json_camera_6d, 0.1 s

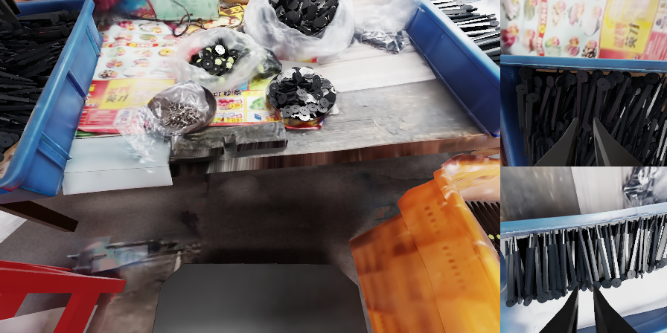R 425 -213 311, -7 28 96, 0 -96 29, 15. L -361 -233 331, 14 35 93, 18 91 -37, 16. Base. Camera 292, 0 -50 -87
{"right": {"position": [0.425, -0.213, 0.311], "rotation": [-0.997, -0.025, -0.071, 0.003, -0.958, 0.286], "gripper": 0.015}, "left": {"position": [-0.361, -0.233, 0.331], "rotation": [0.974, -0.217, -0.066, 0.179, 0.913, -0.368], "gripper": 0.016}, "base": [0.000, 0.000, 0.000]}

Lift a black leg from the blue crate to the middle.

{"right": {"position": [0.424, -0.208, 0.322], "rotation": [-0.997, 0.048, -0.067, -0.065, -0.959, 0.276], "gripper": 0.015}, "left": {"position": [-0.362, -0.230, 0.343], "rotation": [0.982, -0.178, -0.069, 0.141, 0.918, -0.370], "gripper": 0.015}, "base": [0.000, 0.000, 0.000]}
